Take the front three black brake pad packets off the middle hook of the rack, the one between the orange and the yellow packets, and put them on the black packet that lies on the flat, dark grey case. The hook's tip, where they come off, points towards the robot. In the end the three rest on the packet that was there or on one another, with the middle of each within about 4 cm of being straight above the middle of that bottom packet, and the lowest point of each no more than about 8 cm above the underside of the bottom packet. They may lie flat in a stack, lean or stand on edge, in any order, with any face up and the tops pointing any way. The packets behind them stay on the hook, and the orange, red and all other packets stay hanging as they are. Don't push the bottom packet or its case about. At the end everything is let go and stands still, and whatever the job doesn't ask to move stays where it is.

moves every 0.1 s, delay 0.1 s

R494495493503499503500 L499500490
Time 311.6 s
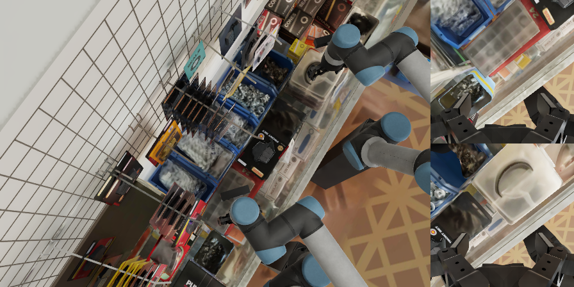C577 R600866401501600497596500529085 L520864273500600500596500529085

R489491486507497505500 L498500481
R478482472514494510500 L497500471
R471478464518492513500 L498501468
R463470453523490518500 L498502465
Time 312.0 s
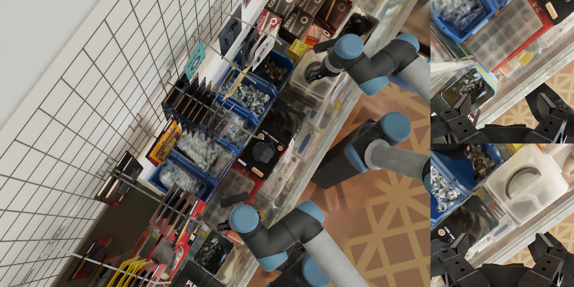C577 R595861395492599509594504533085 L519864267500600500596500529085

R459467448526489520500 L498502465
R457465444527489521500 L498502465
R457466444527489521500 L498502465
R457466444527489520500 L498502467
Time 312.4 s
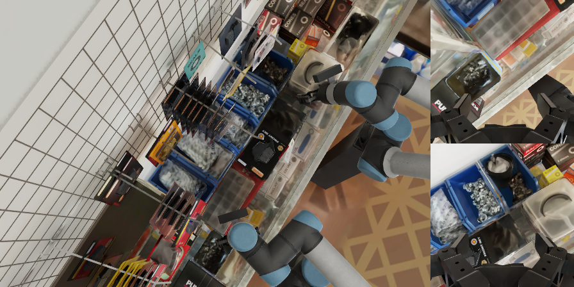C577 R578846374461583540585515551085 L518864253500600500596500529085

R457466444528488520500 L498502469
R457466444527489520500 L500502481
R458466444527489520500 L501502491
R457466443527489520500 L502502499
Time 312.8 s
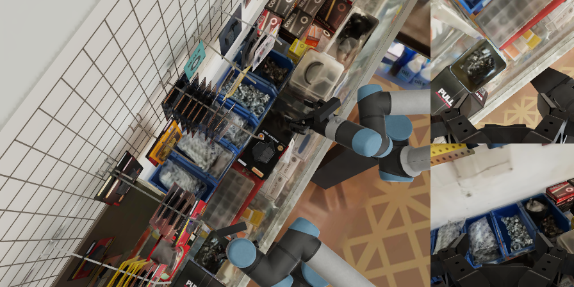C577 R562832354436551557572516567085 L517864246500600500596500529085

R457466443528488519500 L502502499
R455466447526489518500 L502502499
R453466451525490517500
R447468462519493513500
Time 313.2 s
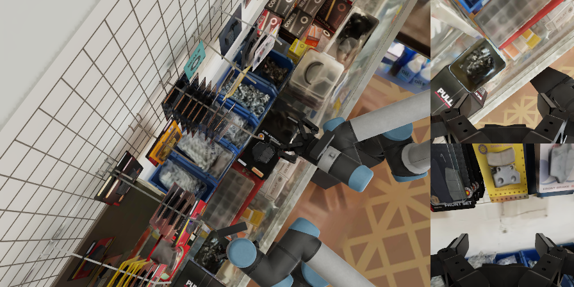C577 R545818335419514558559507581085 L518864245500600500596500529085

R444471471514495510500
R443473480509496507500
R444475484508496506500
R454484496505498503500
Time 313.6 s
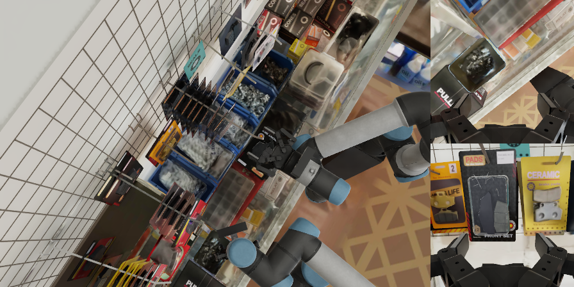C577 R528809326416497554554502584085 L518864245500600500596500529085

R464493507503499501500
R481500509
R491501504
R499502500
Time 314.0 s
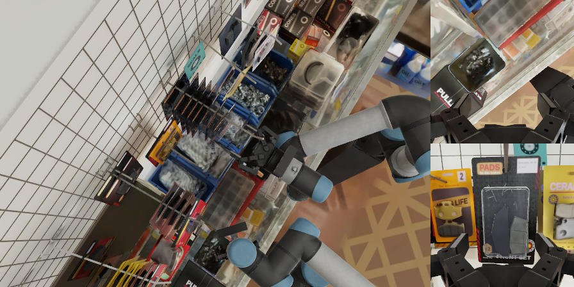C577 R516805327415493552552500585085 L518864245500600500596500529085

R499503500
R499503500
R499502500
hold
hold
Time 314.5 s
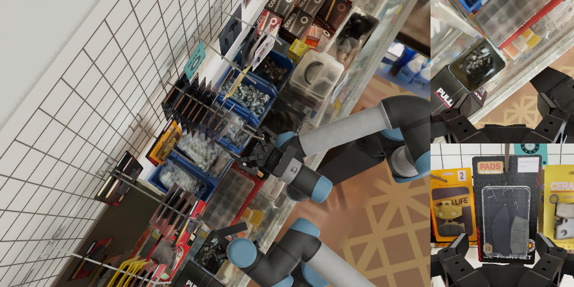C577 R516805327415494552552500585085 L518864245500600500596500529085

R494501506500503499500
R488500511500506499500
R483499515500508500500
R483498515500507500500
R485499514500504500500
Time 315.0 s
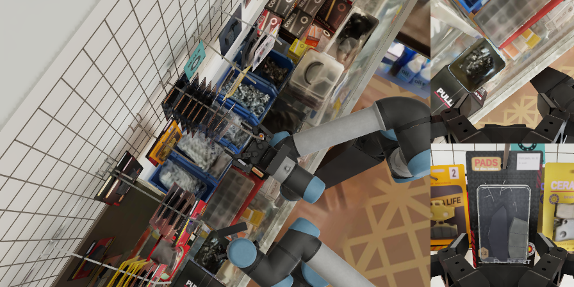C577 R511805332419494559559500581085 L518864245500600500596500529085

R487499512
R487499510
R487498510
R491498507500500501474
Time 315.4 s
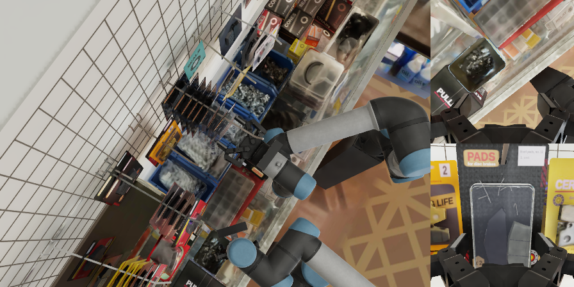C577 R506805335420494560560499580085 L518864245500600500596500529085

R496499503500500501474
R499499500499500500475
R499499501499500500482
R500499501500500500482
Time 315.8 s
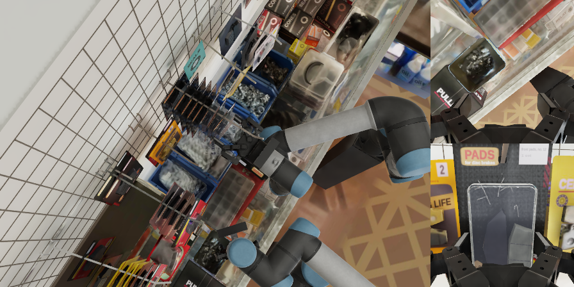C577 R505805336420495560560500580078 L518864245500600500596500529085

R500498500500500501482
hold
hold
hold
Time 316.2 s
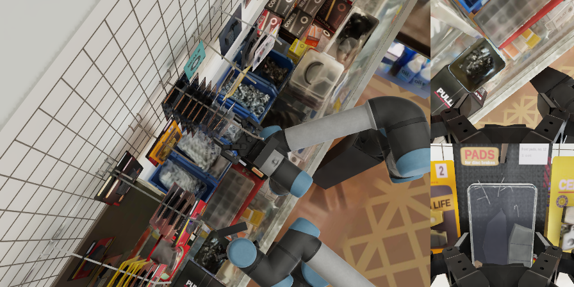C577 R505805336420494560560500580078 L518864245500600500596500529085

hold
R516497490500500499490
R531495480499500498490
R540495474497500496490
R537497475495500494490
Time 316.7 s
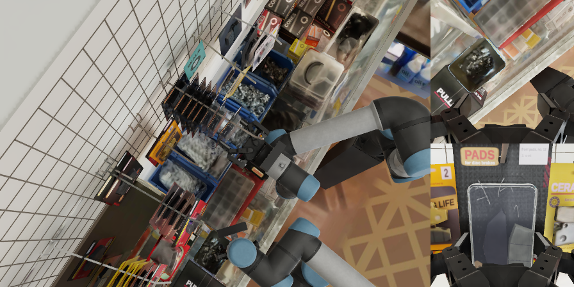C577 R513804331420497560560500580078 L518864245500600500596500529085

R534497477493500489490
R532497478491500487490
R529496481491500487490
R527497483492500489490
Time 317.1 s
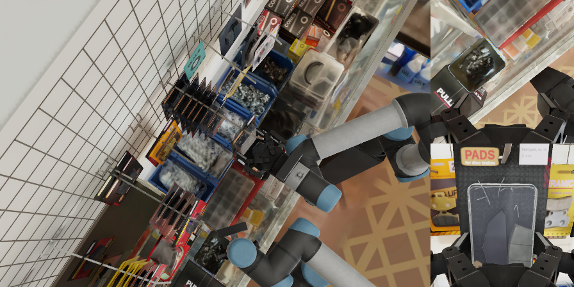C577 R525803323421515560560499580078 L518864245500600500596500529085

R523496486493500491490
R521496488494500492490
R518493489494500493490
R518491488495500493490
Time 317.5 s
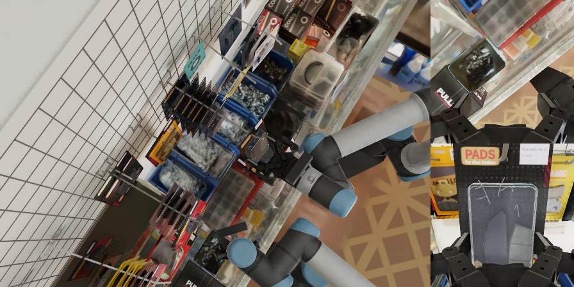C577 R531802319423527558560498580078 L518864245500600500596500529085

R517487489495500494490
R516485491496500495490
R515483492496500497490
R515484491497500497490
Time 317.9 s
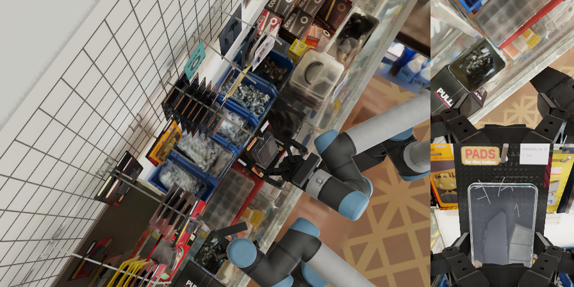C577 R537798315426537557560497580078 L518864245500600500596500529085

R518483490497500497490
R519482489497499496490
R525484489497497494490
R529487490498495492490
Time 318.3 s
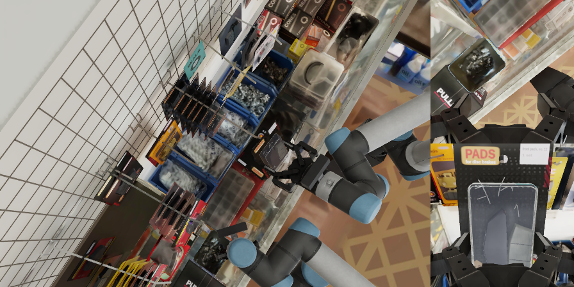C577 R543794312428542555559497580078 L518864245500600500596500529085

R538504496500488488490
R542519501501482484490
R532551513502475479490
R518572522502473477490
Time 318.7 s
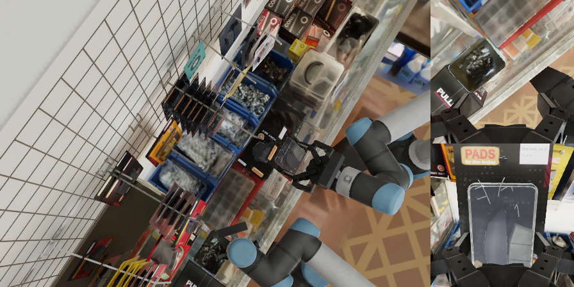C577 R557799311428557540540486591078 L518864245500600500596500529085

R508585528503473476490
R509580527503474477490
R506576526503475477490
R504575526502475477490
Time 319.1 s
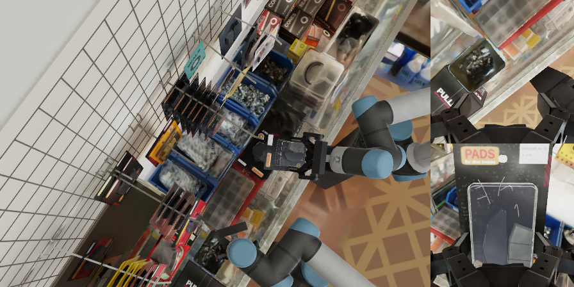C577 R560826319437574522506477597078 L518864245500600500596500529085

R498574526502475477490
R496573527502475477490
R491572528503475477490
R490572528503475476490
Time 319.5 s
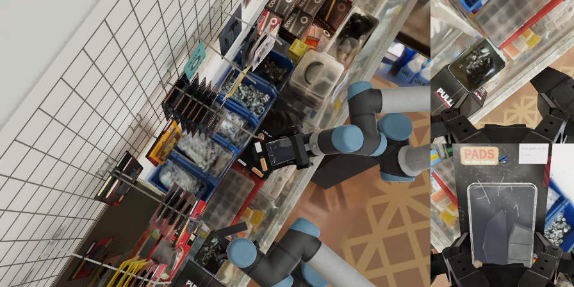C577 R559856330459591506464478591078 L518864245500600500596500529085

R490572528503475476490
R491572528502475476490
R491571527502476478490
R491571526502477479490
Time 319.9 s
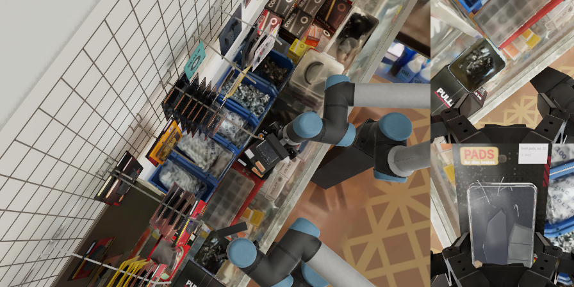C577 R555882340487599500432491573078 L518864245500600500596500529085

R492570520501483484490
R493568515501488489490
R496563507500496496490
R498559503500500500490
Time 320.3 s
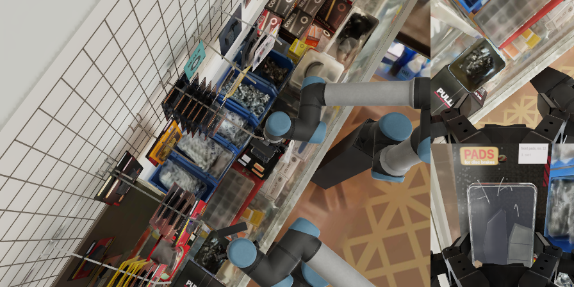C577 R553907346503600501420502560078 L518864245500600500596500529085

R500545500
R500534500
R500519500
R501513500
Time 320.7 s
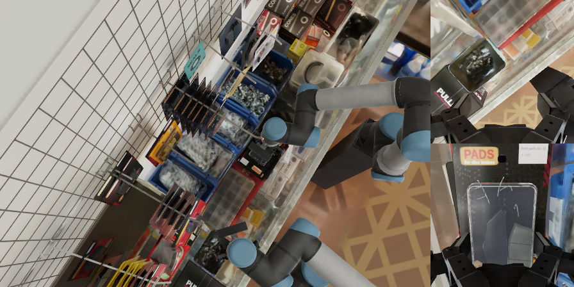C577 R552921346502600501421501561078 L518864245500600500596500529085

R501505500
R501503500
hold
hold
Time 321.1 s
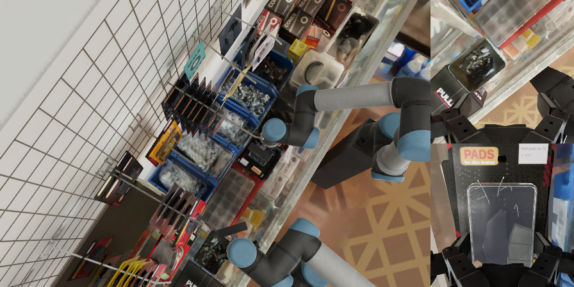C577 R552922346502600500421501561078 L518864245500600500596500529085

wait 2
R501501500
R501502500
R500503500
R500503501
R500503501
R500502500
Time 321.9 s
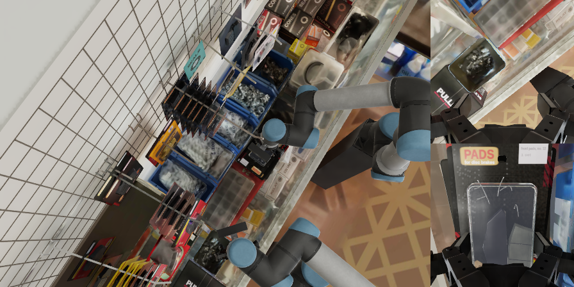C577 R553923346502600500421501561078 L518864245500600500596500529085

R500502500
R500503500
R500503500
R500503500
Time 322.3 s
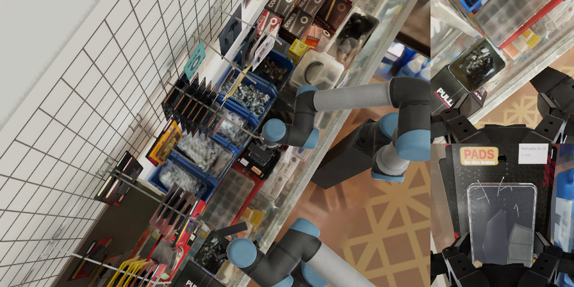C577 R552924346502600500421501562078 L518864245500600500596500529085

R500502500
R500503500
R500503500
R500503500
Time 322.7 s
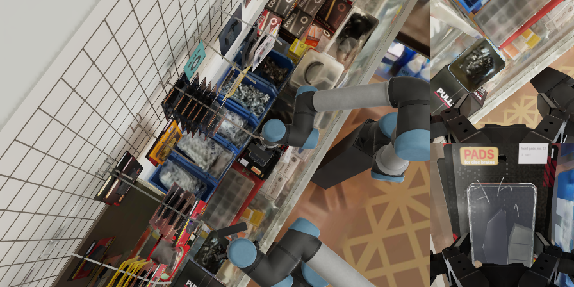C577 R552925346502600500421501562078 L518864245500600500596500529085

R500502500
R500500500
hold
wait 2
R500500500500500500514
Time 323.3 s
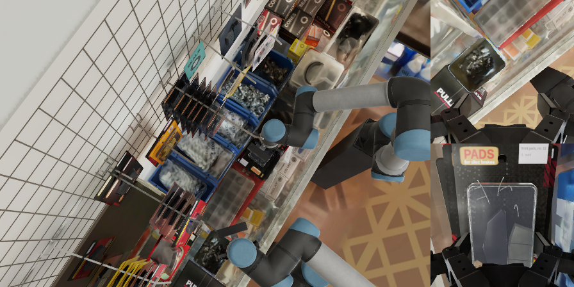C577 R552925346502600500421501562078 L518864245500600500596500529085

R500500500500500500507
R500499500500500500507
hold
R500486500
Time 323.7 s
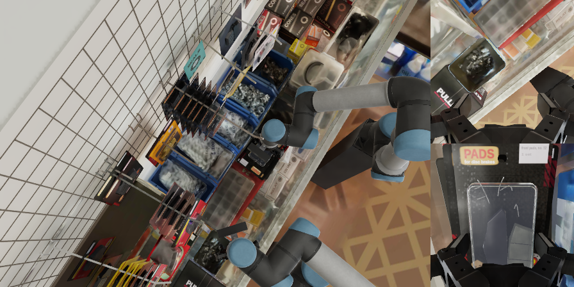C577 R552925346502600500421501562085 L518864245500600500596500529085

R499474500
R498458498499503505500
R496453495498506510500
R494448490497512520500
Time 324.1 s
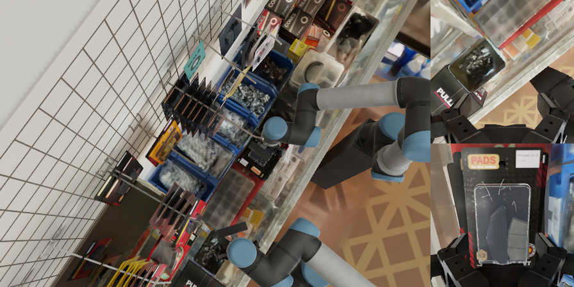C577 R552913345497600499423498564085 L518864245500600500596500529085

R493448487496516525500
R493446485495519530500
R493444484495519530500
R493443483495519531500
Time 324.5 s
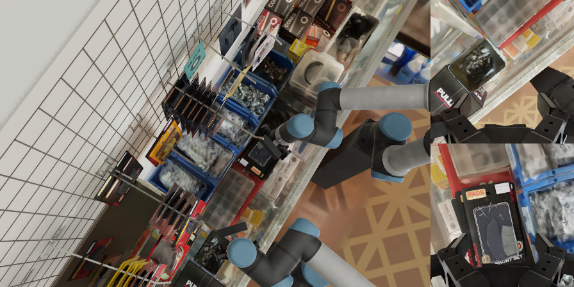C577 R549896341468595498440481577085 L518864245500600500596500529085

R493443483495520531500
R494443483495520531500
R494442483495520531500
R492440484495519531500
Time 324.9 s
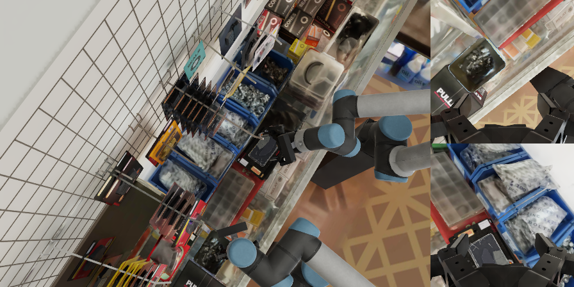C577 R546873334431572507476468592085 L518864245500600500596500529085

R489439485494519531500
R485437485494519531500
R482434486494519531500
R478430486495519531500
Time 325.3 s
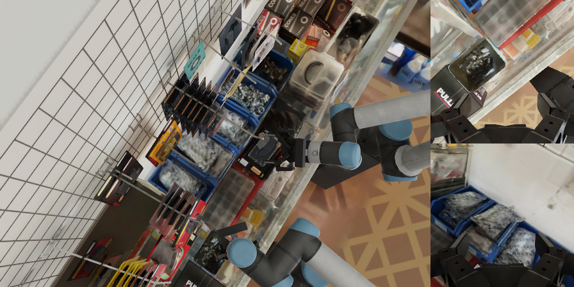C577 R542853330413545520507471595085 L518864245500600500596500529085

R475428487495519531500
R474428487495519531500
R475429488494519531500
R470437496495516525500
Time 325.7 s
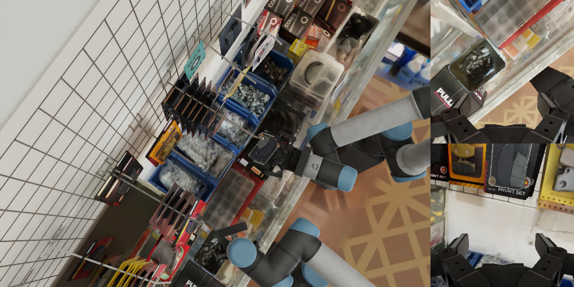C577 R532823325410507543542489590085 L518864245500600500596500529085

R465445503496512519500
R459462516499506510500
R458473522500503504500
R462487524
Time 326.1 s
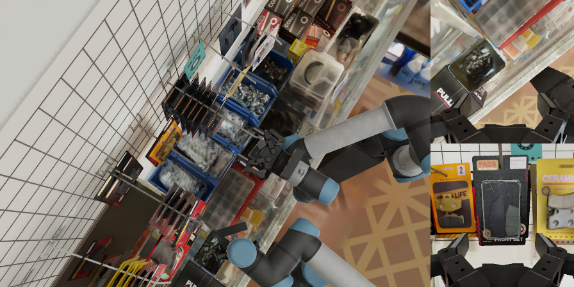C577 R518808329415494553553500585085 L518864245500600500596500529085

R469492519
R483498511
R493499505
hold
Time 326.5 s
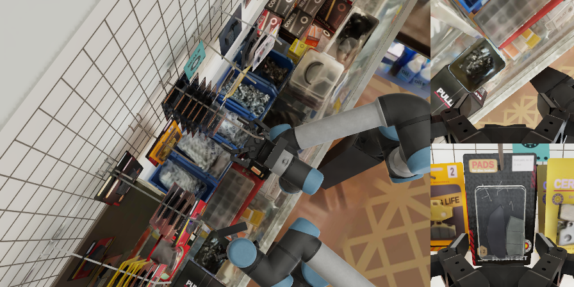C577 R510806334415494553553499585085 L518864245500600500596500529085

hold
R491500505
R483499509502501500500
R479499512
R482499511
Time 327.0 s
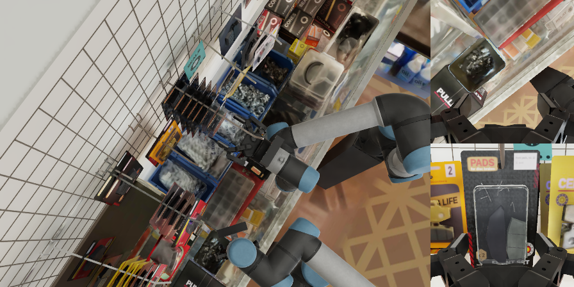C577 R507806336416493553554498584085 L518864245500600500596500529085

R484499511
R484499510
R489499506500500500474
R495499503500500500474
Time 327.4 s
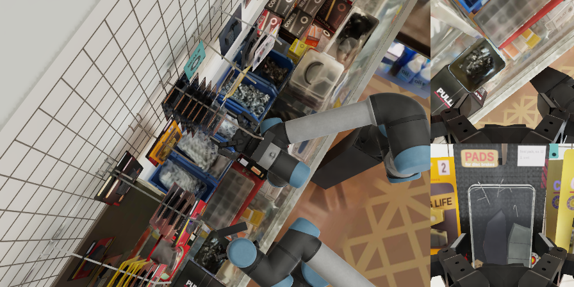C577 R501805339416493554554498584085 L518864245500600500596500529085

R499500500500500500475
R500500500500500500482
R500500500500500500482
R500500500500500500482
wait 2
R516496492
R531493484499500499490
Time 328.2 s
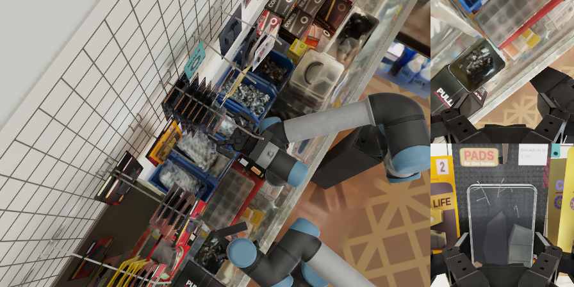C577 R501805339416493554554498584078 L518864245500600500596500529085

R540493476
R537496475498500498490
R534498475497500495490
R534497477495500493490
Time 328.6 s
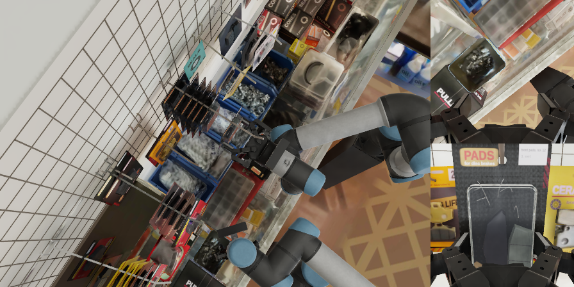C577 R514804331416497554554498584078 L518864245500600500596500529085

R532497478493500489490
R531497479491500487490
R528497481491500487490
R526496483492500490490
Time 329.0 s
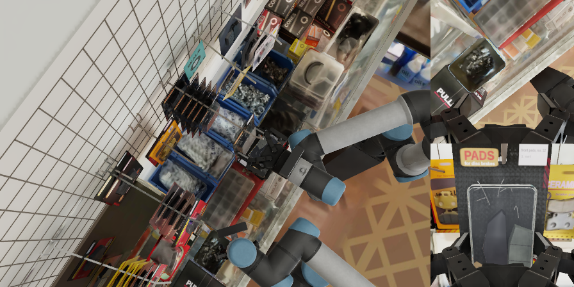C577 R524803324417513554554498584078 L518864245500600500596500529085

R522496486493500492490
R520495487494500493490
R519493488495500493490
R518491488495499493490
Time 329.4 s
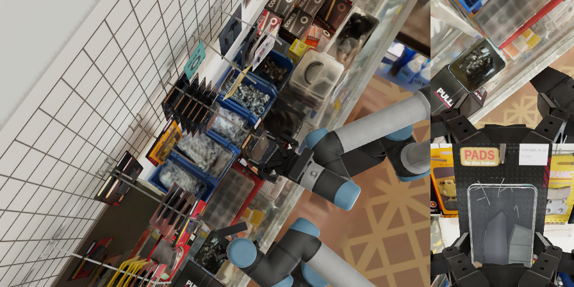C577 R532802319419528552554498584078 L518864245500600500596500529085

R517487489495499494490
R516484490496500496490
R516483490497500497490
R516483491497500497490
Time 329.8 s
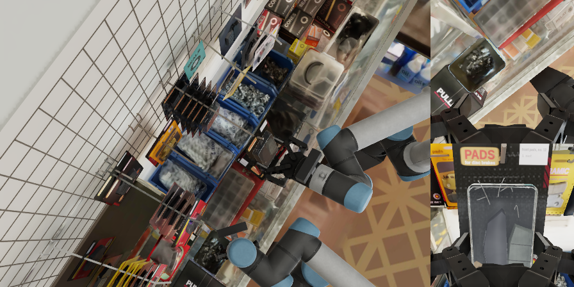C577 R538798315422536551554499584078 L518864245500600500596500529085

R517483490497499496490
R519482489497499496490
R525484489498497495490
R530486490498495493490
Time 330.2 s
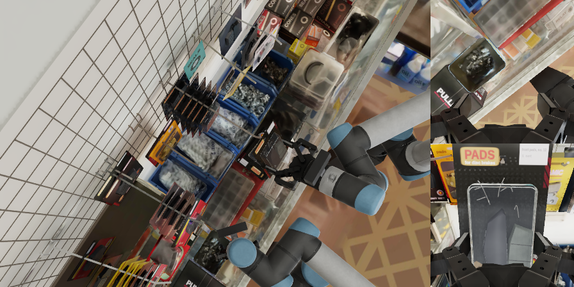C577 R544793312424543548553498585078 L518864245500600500596500529085

R537503495500488488490
R542518500502483484490
R532551512504477480490
R518571521504475478490
